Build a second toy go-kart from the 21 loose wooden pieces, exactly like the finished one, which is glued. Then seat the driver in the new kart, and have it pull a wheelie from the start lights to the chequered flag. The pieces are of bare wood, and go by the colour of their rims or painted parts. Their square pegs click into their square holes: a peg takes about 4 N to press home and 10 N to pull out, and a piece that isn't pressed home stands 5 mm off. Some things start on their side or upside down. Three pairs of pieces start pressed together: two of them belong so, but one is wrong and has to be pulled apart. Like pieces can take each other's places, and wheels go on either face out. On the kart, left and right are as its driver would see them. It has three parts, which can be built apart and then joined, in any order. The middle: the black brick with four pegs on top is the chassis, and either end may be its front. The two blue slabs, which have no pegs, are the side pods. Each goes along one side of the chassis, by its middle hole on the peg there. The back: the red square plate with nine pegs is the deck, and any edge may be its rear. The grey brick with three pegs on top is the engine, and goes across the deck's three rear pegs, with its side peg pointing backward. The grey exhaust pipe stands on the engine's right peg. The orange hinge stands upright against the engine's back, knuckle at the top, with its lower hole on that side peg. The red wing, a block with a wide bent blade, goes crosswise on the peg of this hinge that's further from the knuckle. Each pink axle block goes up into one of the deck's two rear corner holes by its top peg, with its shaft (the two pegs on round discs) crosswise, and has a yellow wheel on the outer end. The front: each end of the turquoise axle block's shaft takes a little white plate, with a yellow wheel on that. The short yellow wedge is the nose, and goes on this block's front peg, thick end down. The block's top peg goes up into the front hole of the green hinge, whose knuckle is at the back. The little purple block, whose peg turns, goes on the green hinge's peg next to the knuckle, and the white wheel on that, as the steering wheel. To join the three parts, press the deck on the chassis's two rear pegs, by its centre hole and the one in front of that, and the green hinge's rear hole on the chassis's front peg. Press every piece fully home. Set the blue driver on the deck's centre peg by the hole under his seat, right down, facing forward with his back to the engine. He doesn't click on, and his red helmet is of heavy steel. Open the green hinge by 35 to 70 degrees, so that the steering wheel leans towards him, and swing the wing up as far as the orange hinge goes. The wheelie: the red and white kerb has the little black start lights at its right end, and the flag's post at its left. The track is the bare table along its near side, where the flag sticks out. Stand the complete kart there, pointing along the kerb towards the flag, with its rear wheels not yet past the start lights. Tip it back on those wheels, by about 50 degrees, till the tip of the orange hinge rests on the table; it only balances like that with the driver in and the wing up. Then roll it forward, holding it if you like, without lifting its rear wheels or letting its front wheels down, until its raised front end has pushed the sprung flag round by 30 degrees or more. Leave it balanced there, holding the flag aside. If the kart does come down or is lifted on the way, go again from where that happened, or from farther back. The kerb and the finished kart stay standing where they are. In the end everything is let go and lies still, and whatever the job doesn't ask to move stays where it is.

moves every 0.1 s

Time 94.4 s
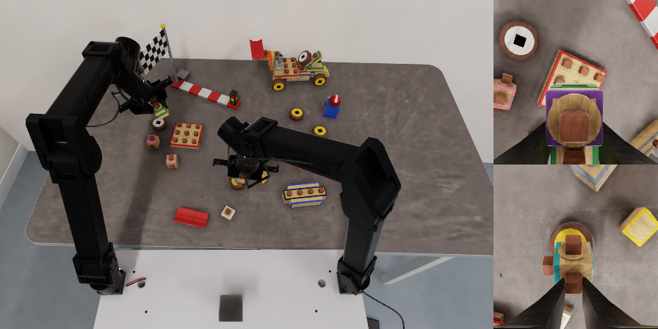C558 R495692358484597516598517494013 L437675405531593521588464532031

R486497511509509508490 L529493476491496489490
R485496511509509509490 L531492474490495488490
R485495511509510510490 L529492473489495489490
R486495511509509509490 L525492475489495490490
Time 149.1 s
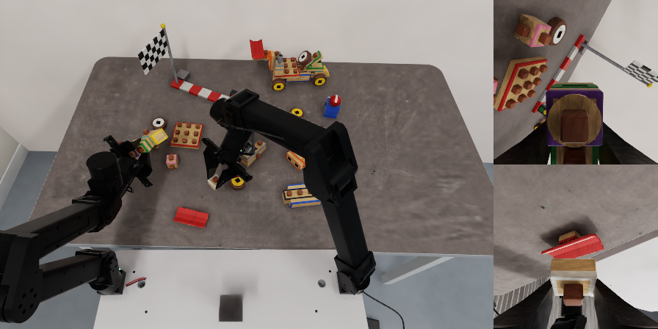C558 R475683350456579457569499427031 L427678376516534593460417538031

R495480514493511503490 L519494482500521514490
R495479513492511503490 L520493482501522513490
R495479513492511503490 L522491483503522513490
R496479513492511503490 L524491482503521512490
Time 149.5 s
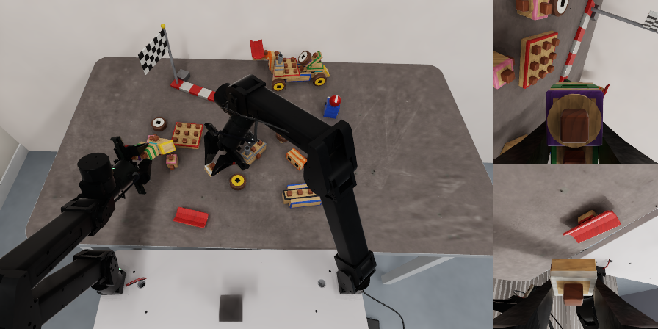C558 R473674356447574458558495419031 L434675370533536587484411543031

R497478513492511503490 L528493483504521512490
R497478513491511503490 L531493484505522511490
R498480512491510503490 L536494486506521510490
R498483510492509503490 L539495489507520510490
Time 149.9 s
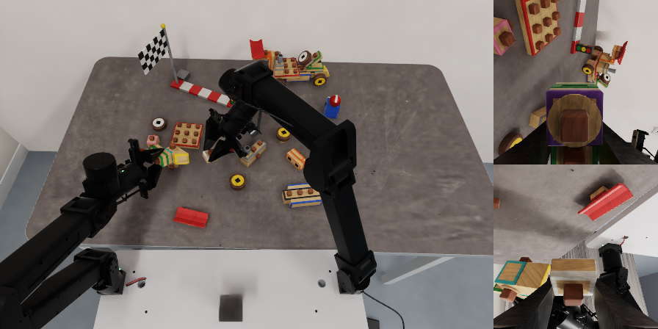C558 R473666361439568460547490412031 L446674364550538578506409541031

R499489506494506503490 L528496493505514507490
R499492504495504502490 L524496496505510505490
R499493504496504502490 L526496497505509504490
R499494503496504502490 L526497497505509504490
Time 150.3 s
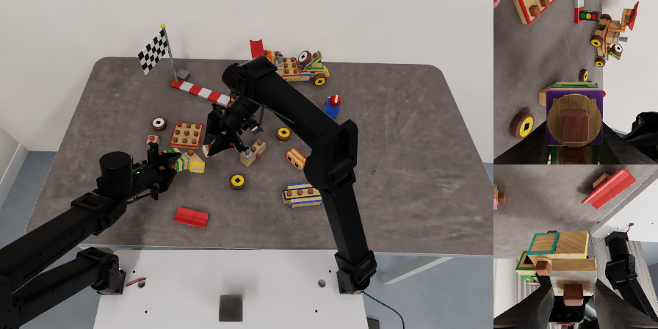C558 R473663363436565460542486410031 L456675362558540571518409536031

R498495503497503502490 L521495499506507503490
R498495502498502502490 L515495500505505502490
R498498501 L512494500504504501490
R498501501 L511495499504504501490
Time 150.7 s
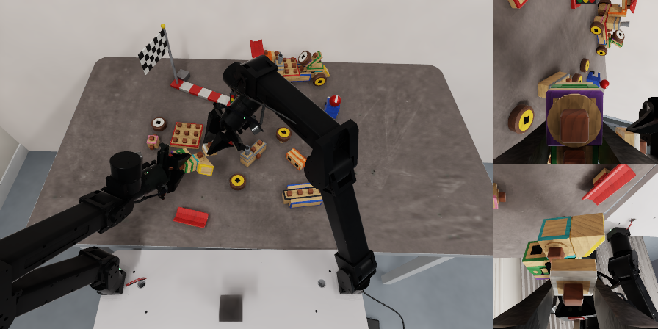C558 R472662363435565460540485410031 L461675362561539569522408533031

R498502500 L510495499504503501490
R498502499 L509495499504503501490
R498501499 L509495499503503501490
R498501499 L509496499503503501490
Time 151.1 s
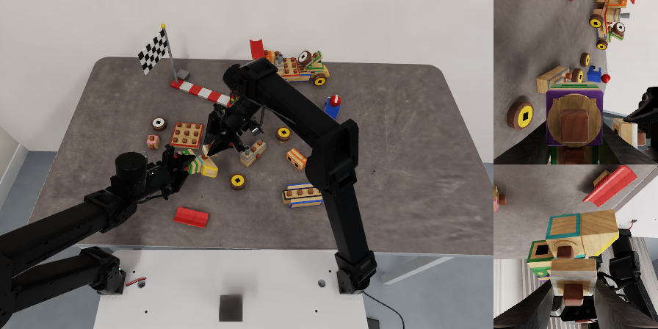C558 R472664363435565461539485409031 L464675361562539568525408531031

R498501499 L508496499503503501490
R498500500 L505495500503502500490
R498499500 L503494501
R498499499 L502494501
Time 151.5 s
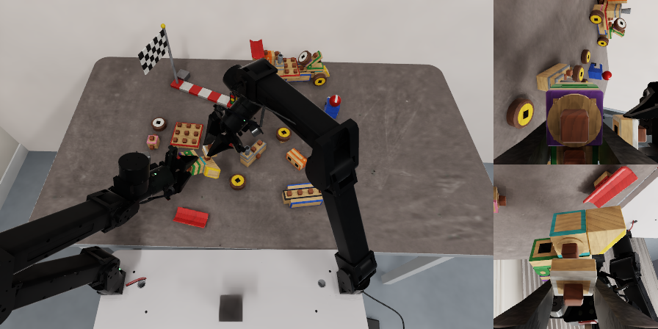C558 R472664363435565461539485409031 L466676361563539567526408530031

R498499499 L502495500
R498498499 L502495500
R499498500 L502495500
L502496500
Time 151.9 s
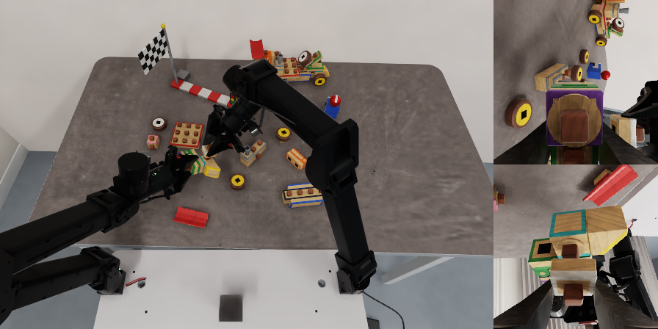C558 R472664363434564460540485409031 L466675361563539567526408529031

L501498500
hold
hold
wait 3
R500502500501495501490
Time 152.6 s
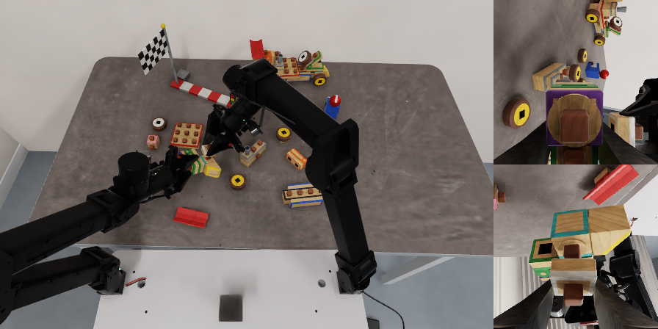C558 R471664363434563460541486410031 L466675361564538567526407528031

R500503500502491502490
R501505498501492501490
R502504497500496500490
R501502499
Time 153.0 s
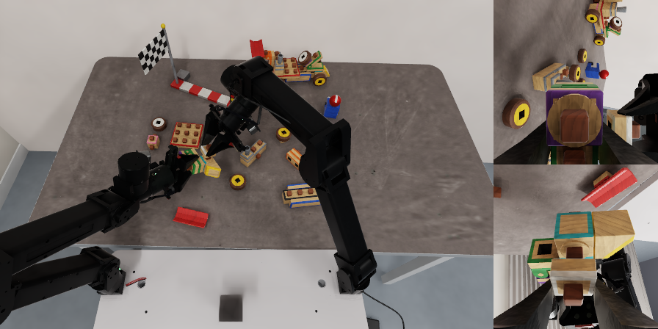C558 R471664363436563456547488413031 L466675361564538567526407528031

hold
hold
hold
R501501499
hold
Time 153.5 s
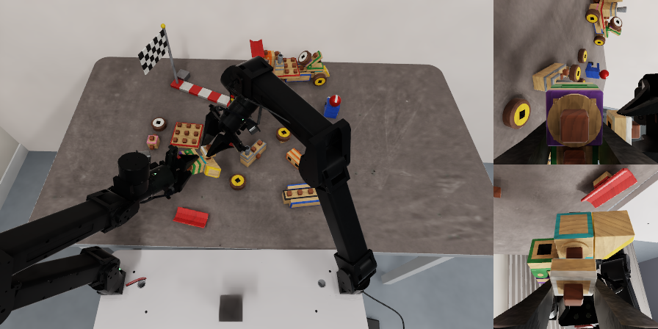C558 R471665363436563456548488413031 L466675361564538567526407528031

R501502499
R500503499499500499490
R500503500
R499503499
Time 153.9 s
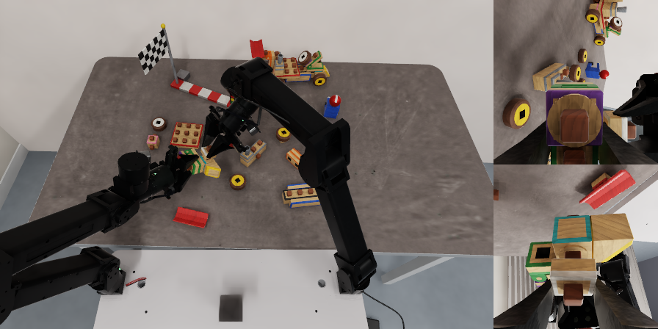C558 R472666363436563455548487413031 L466675361564538567526407528031

R499503499
R499503499499500499490
R499503500
R499503499
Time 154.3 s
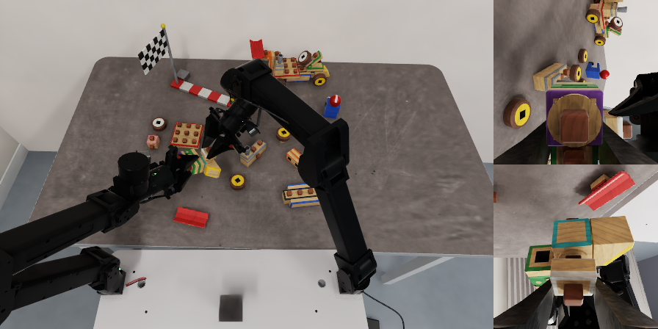C558 R471666362437563455548486413031 L466675361564538567526408528031

R499502499
hold
hold
hold
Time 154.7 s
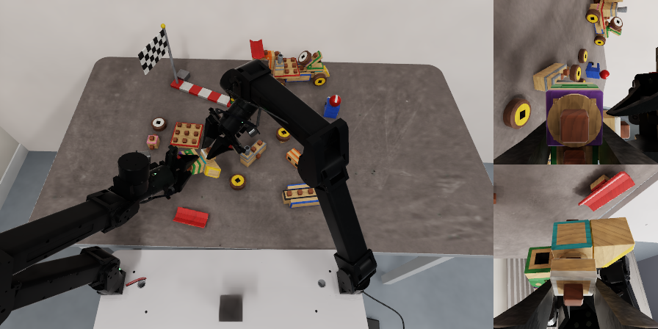C558 R471667362437563455548485413031 L466675361564538567526408528031

R500503499502497500490 L501496501501500499490
R500504498504494501490 L502492502502500499490
R500508497503495500490 L504481505506500496490
R501513497501496497490 L506470508510501493490
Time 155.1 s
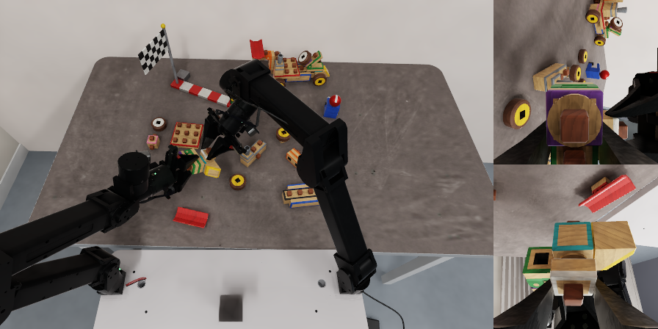C558 R471667362437563454551489415031 L466674361563538567526407528031

R501517496501497495490 L507463509512501492490
R501519495500498494490 L508457510514501490490
R502518495500498494490 L508459509513501491490
R502518495500498494490 L508458509513501491490
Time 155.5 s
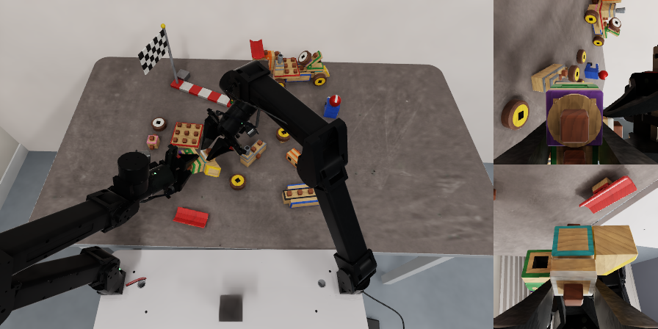C558 R471668362437562454552490415031 L466674361563538568526407528031

R501514496500499494490 L506467507511501493490
R501510497500499495490 L505475506508500494490
R501508498500499496490 L504481505506500496490
R500506498500499497490 L503486504505500497490
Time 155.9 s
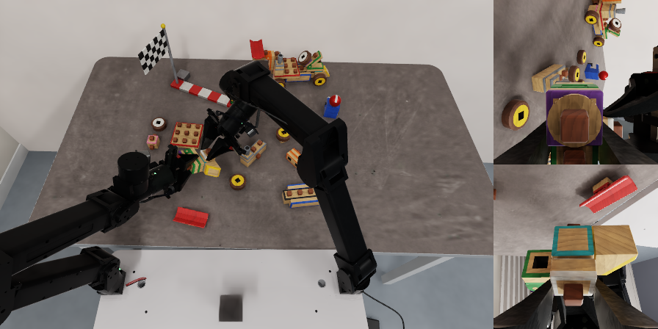C558 R471668362437562454552489415031 L466674361563538568526407528031

R500505497 L502490503503500498490
R500504498500499498490 L502493502502500498490
R500502498 L501496501501500499490
R500501498500499499490 L501498500500500500490
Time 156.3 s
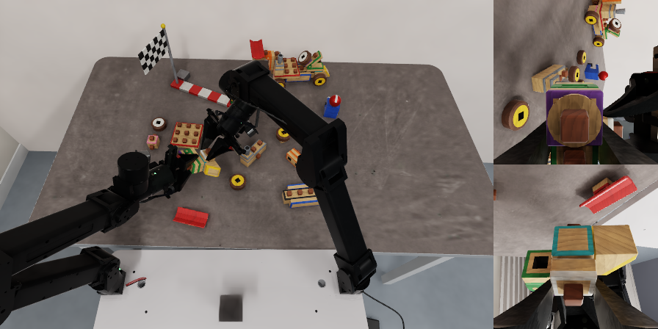C558 R471668362437563454552489415031 L466674361563538568526407528031

R501501499 L500501500
R500500499500500500490 L500504499499500501490
R500499499 L499506498498500501490
R500498500 L499506498
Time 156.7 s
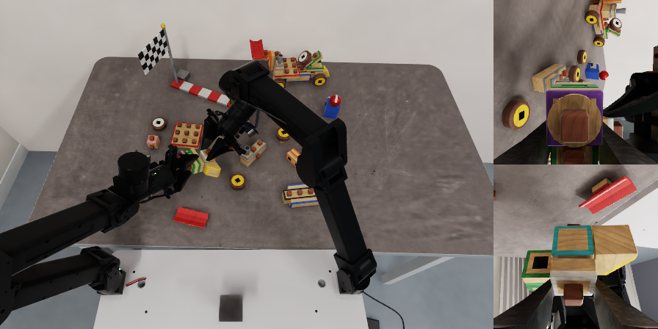C558 R471668362437563454552489415031 L466674361563538568526407528031

R500498500 L500506498
L500505498
L499505498
L499506498
L499506498
L499505498
L499505498
L499505498
L499504498
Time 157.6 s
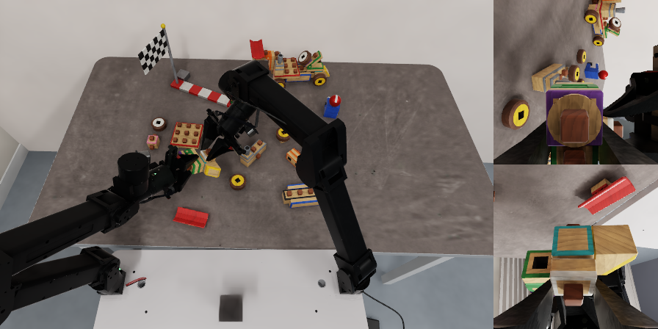C558 R471668362438563454552489415031 L466674361563537568525407527031

R499498500 L499504499
R499498500 L499504499
R500498500 L500503499
L500503499
L499503499
L499502499
L500502499
L500502499
L499502500
L499502500
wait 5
R499499500500500501514
R499499500500500501513
R500499499500500501510
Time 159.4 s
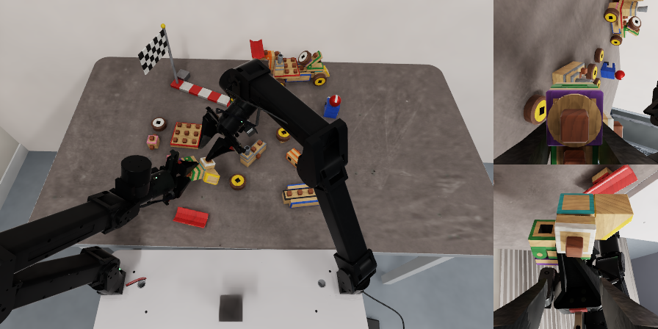C558 R470665362435560453552490415042 L465681358562546564530411535031

R502508500501499497500 L504483506506500497490
R502510500501499496500 L505479508507500496490
R502508500501499496500 L502486505505500498490
R508499505502502498500 L501492503
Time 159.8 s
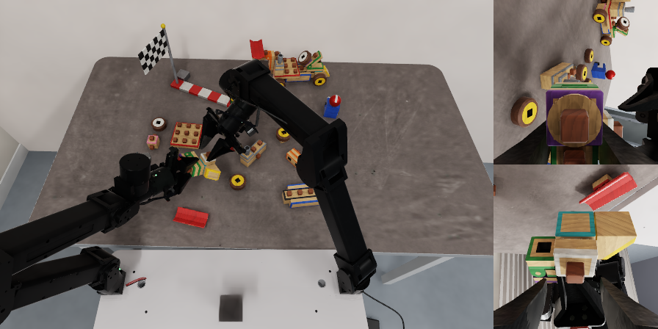C558 R471667362437562454552490415043 L466676360563541566527409530031

R514490510502504500500 L501495502
R523485515508503502500 L501496502501500499490
R531485517513501503500 L501497501
R521491511511500502500 L501497501
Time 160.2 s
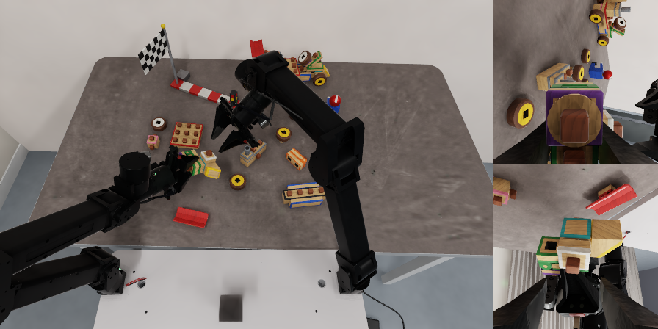C558 R480662367434565462549499413043 L466675361563540567527408529031

R522494510513498501500 L501496501
R528495510517496501500 L501495501501499499490
R523495509514497501500 L501497501
R525495510515496501500 L505498503500502502490
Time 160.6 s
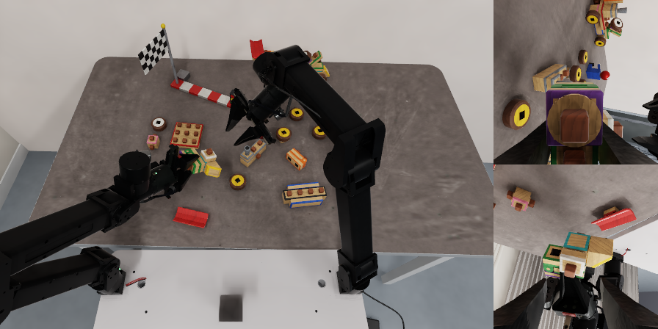C558 R489659370434569471552514415043 L467674361563539568527408528031

R529497508518494500500 L509499504501504505490
R523497507514496500500 L507499502501504505490
R523496507515496499500 L510501502502506509490
R529498505517494499500 L515500505503508512490
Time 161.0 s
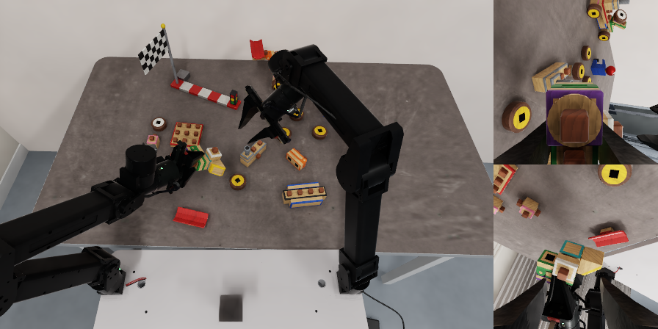C558 R498658371435574480556528422043 L470673363563543564537410524031

R538496507521493497500 L520501505504511515490
R539496506522492497500 L520503505504512517490
R537499503522491495500 L520504504504513518490
R538499502522491494500 L520505504504513517490
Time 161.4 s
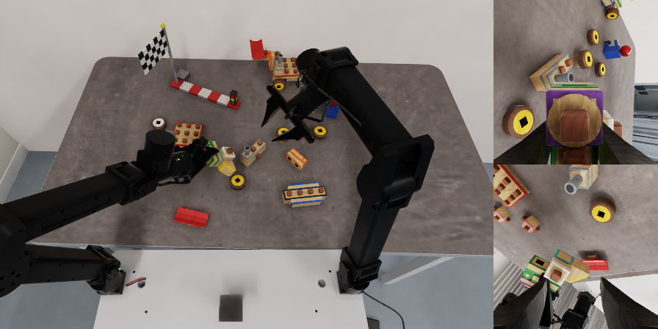C558 R513657372440580494564543436043 L479673366564552557557419512031

R538500501521491493500 L520506503505514517490
R538500500521491493500 L520506502505514517490
R537502498520490492500 L520506500505515516490
R537502497520490491500 L519507500504515516490
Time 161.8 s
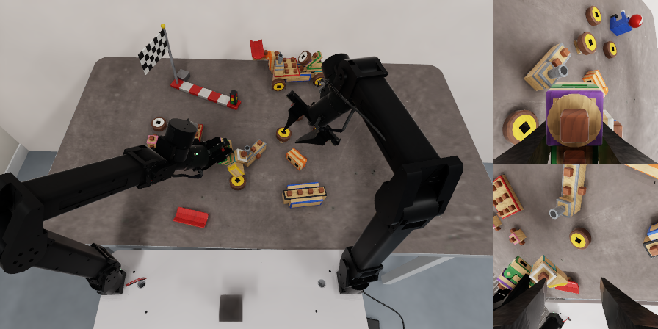C558 R528658370447584507574550455043 L487674367562561549572431494031

R537503495519489489500 L519508499504515516490
R537503494519489488500 L519508498504516516490
R536504493518489488500 L518509497504516515490
R535505492517489487500 L517509496504516515490
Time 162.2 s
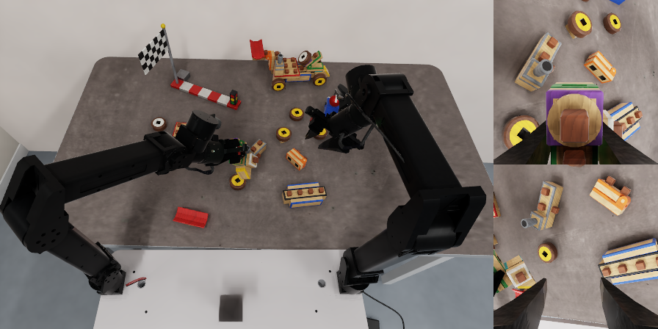C558 R542661366457589519585546474043 L495676368559570540581447475031

R534506490517489486500 L518510495504516514490
R534506489516489485500 L518510495504517514490
R534507489515489484500 L517511494504517514490
R534508488514489483500 L516511493503517514490
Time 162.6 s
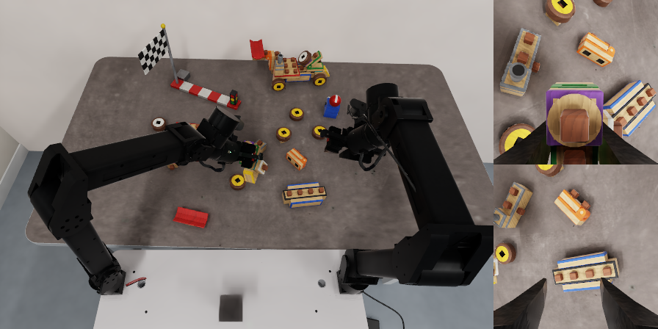C558 R554664361469591528593535490043 L503678367555576533581460456031

R533508487512488483500 L516512491503518513490
R532509486511488482500 L515513491503518513490
R529509485510489482500 L514513490503518513490
R527509486509490483500 L514513490503518513490
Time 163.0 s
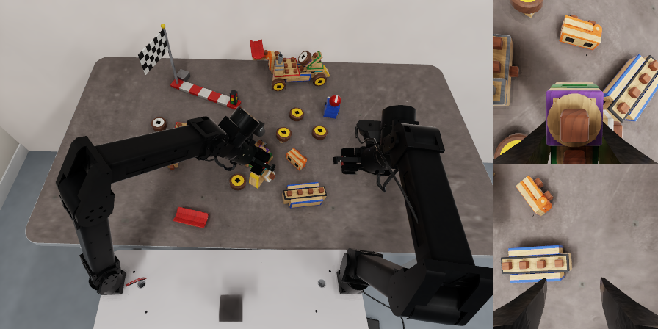C558 R567669352486592536599512507043 L511682364549584524572477434031

R521507490507491486500 L513513489502519512490
R517505493505493488500 L513514488502519512490
R509501498504496493500 L512514486502519512490
R504498502504498497500 L511515485502519512490
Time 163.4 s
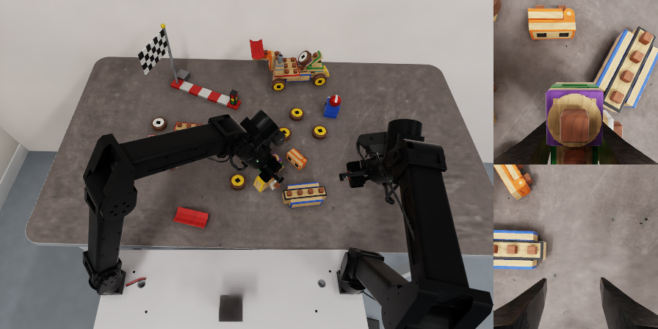C558 R572672348494592538599500515043 L517685361544588518558488420031

R502496504503499499500 L510515485501519512490
R501496504 L509516485501519512490
R500496504 L508516484501519511490
R500496504503500500500 L507516484500519511490
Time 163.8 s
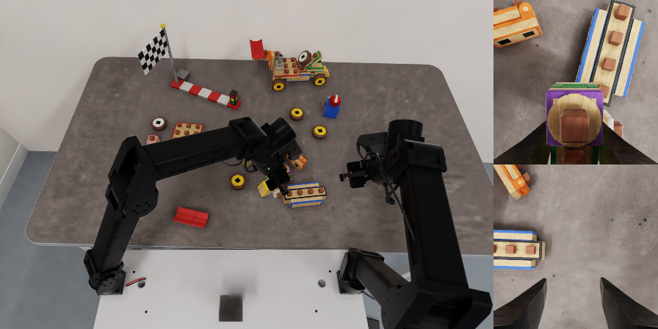C558 R573672349495592539599499515043 L522689357536593512537497407031

R500496504 L503511489499512508490
R500497503 L500511490499510507490
R500498502 L501510490499510506490
L501511490499510506490
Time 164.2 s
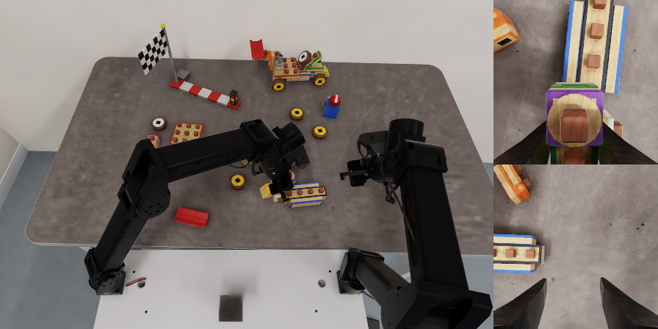C558 R573671349495591541599499515043 L525692354530595508522501403031

L500510490498507505490
L498510493498504504490
L498510494498503504490
L498511495498503503490
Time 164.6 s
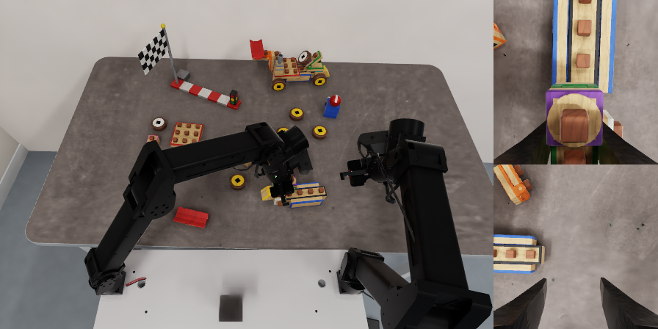C558 R573671350494591541599499515043 L526695352527596506514502401031

L498512494498503503490
L498510495498502503490
L498508495498501502490
L497505496
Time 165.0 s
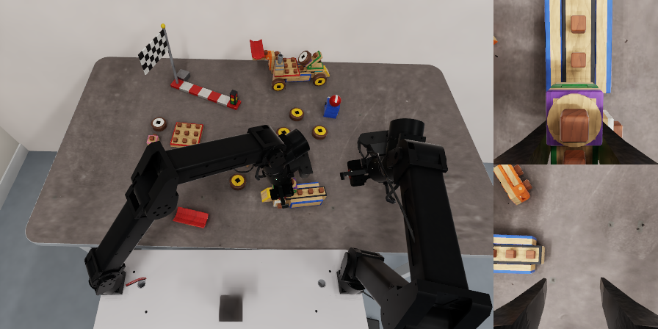C558 R573671350494591541599499515043 L526697352526596505512502401031

L497504497
L498503497
L498502496
L498502497
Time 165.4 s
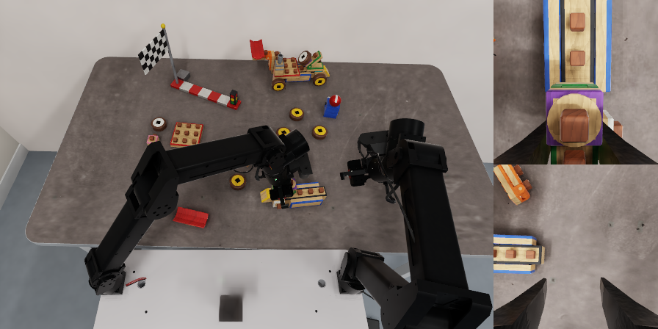C558 R573671350494591541599499515043 L526697352526596505512502401031

L499502497
L499502498
hold
hold
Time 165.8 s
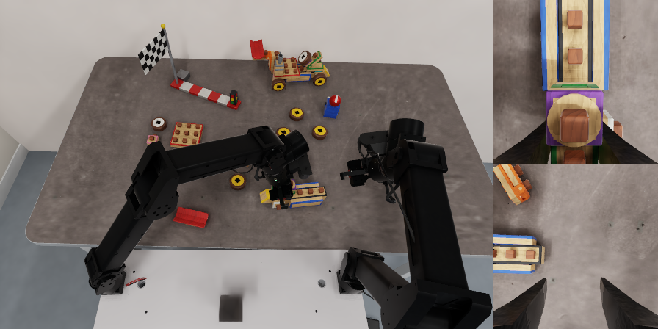C558 R573671350494591541599499515043 L525698351525597504512501401031

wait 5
L503501500
L506502500500500501490
L505502500
L501502499
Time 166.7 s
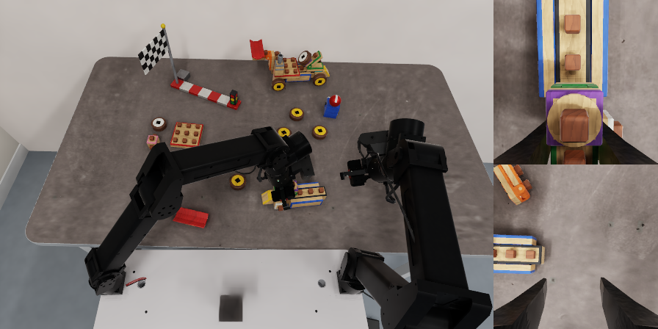C558 R573671350494591541599499515043 L527699351525597503511500401031

hold
hold
L501498502
L501498502
L501498502
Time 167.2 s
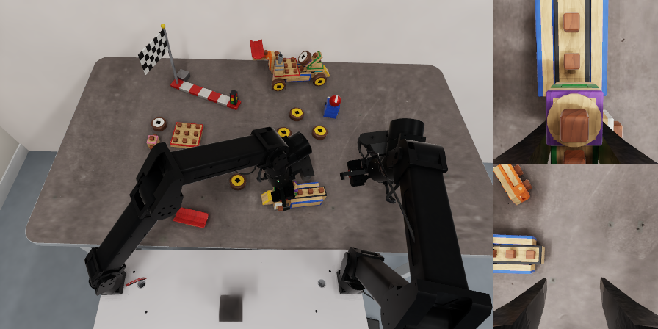C558 R573671350494591541599499515043 L527699351525597503512500401031

hold
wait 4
L500501500
L499502500
L500502500
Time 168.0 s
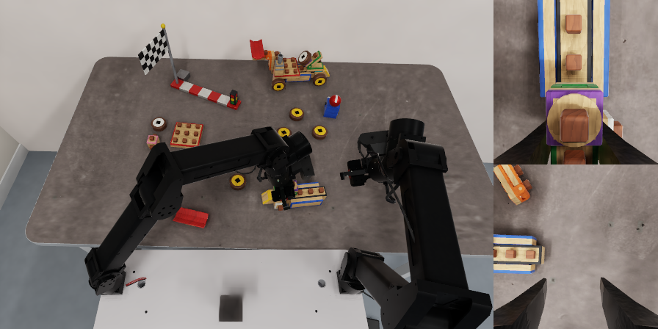C558 R573671350494591541599499515043 L527699351525597504512501401031

L500503500
L500503501
L500503501500499501490
L500504500
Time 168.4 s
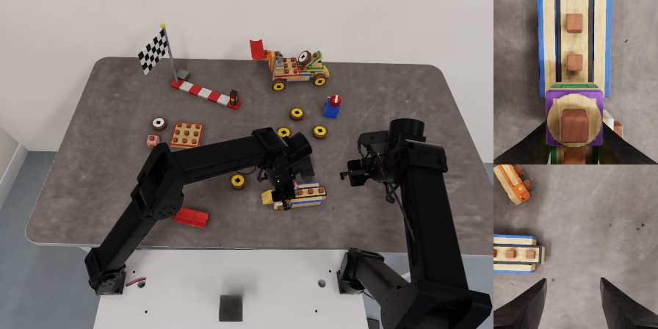C558 R573671350494591541599499515043 L527699351524597504512501401031

L499504500
L500503500
L500503500
hold
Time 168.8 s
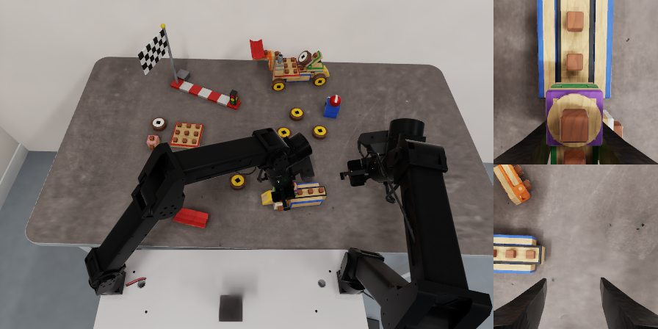C558 R573671350494591541599499515043 L527700351524597504512501401031

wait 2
L499503499
L498505499
L494509498499500502490
L490514496498500505490
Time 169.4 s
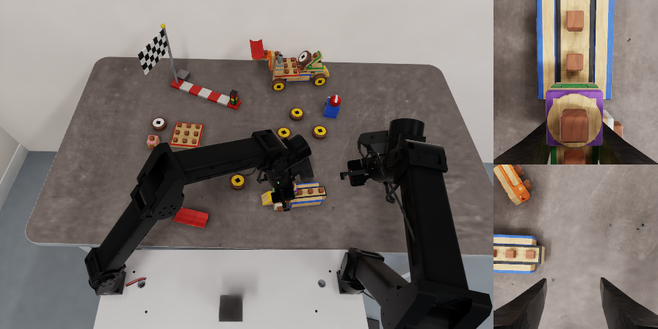C558 R573671350494591541599499515043 L527701351524597504512501401031

L488516495498500506490
L486518494497500507490
L487517495497501507490
L487517494497501507490
